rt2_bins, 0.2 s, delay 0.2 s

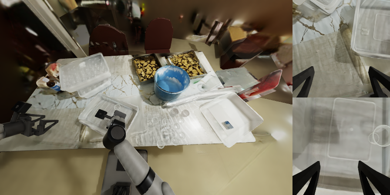R 469 -39 91, 16 45 -88, 95 -31 1, 61. L 452 285 187, 51 -14 -85, -26 -97 0, 89. Base. Camera 371 -246 621, 45 3 -89, 2 -100 -2

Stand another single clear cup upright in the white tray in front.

0 132 83 129 128 127 128 80 128 128 128 128 128 128 0 128 128 128
